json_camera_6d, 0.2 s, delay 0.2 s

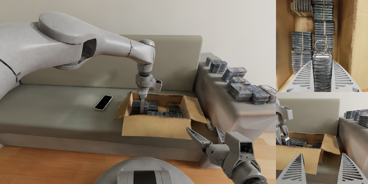R 294 171 510, 1 -26 96, 100 -2 -2, 119. L 27 98 709, -3 79 62, -10 61 -79, 61. Base. Camera 629, -1 -79 -61
{"right": {"position": [0.294, 0.171, 0.510], "rotation": [-0.023, -0.964, -0.265, 1.000, -0.018, -0.019], "gripper": 0.119}, "left": {"position": [0.027, 0.098, 0.709], "rotation": [0.995, 0.079, -0.059, -0.095, 0.611, -0.786], "gripper": 0.061}, "base": [0.000, 0.000, 0.000]}

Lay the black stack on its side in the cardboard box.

{"right": {"position": [0.294, 0.171, 0.510], "rotation": [-0.023, -0.964, -0.265, 1.000, -0.019, -0.019], "gripper": 0.119}, "left": {"position": [0.027, 0.102, 0.709], "rotation": [0.994, 0.083, -0.066, -0.103, 0.611, -0.785], "gripper": 0.090}, "base": [0.000, 0.000, 0.000]}
